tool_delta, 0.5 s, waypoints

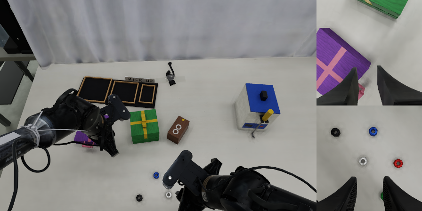R 64 532 111, -29 93 23, 63 0 78, 29. L -156 560 271, -1 97 25, 59 21 -78, 17. Camera 655, 0 83 56, 100 0 0

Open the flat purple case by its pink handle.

R500500500500500500499 L423480510509507583499
